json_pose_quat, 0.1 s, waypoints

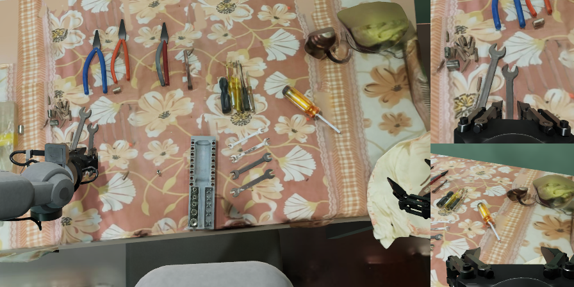R 294 -443 182, 72 31 -61, 39 -92 -1, 89. L 412 251 11, 50 -5 -86, -9 -100 1, 23. Camera 112 -40 1167, 25 -1 -97, -5 -100 0
{"right": {"position": [0.294, -0.443, 0.182], "rotation": [0.091, -0.881, -0.177, -0.430], "gripper": 0.089}, "left": {"position": [0.412, 0.251, 0.011], "rotation": [0.014, 0.964, -0.041, 0.261], "gripper": 0.023}}

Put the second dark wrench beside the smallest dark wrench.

{"left": {"position": [0.412, 0.251, 0.009], "rotation": [0.011, 0.965, -0.040, 0.259], "gripper": 0.000}}
